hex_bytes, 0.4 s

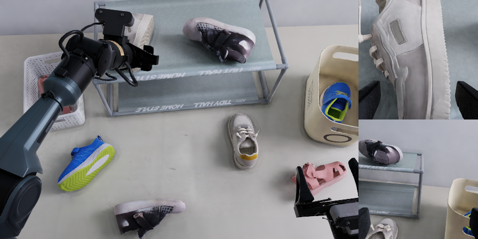R 288 613 178, -11 8 99, 99 -7 12, 100. L -113 631 471, 19 77 61, 97 -7 -22, 81. Camera 855, 0 90 43, 100 0 0

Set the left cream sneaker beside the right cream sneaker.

8008008008008008000007F97FD80780080080096A
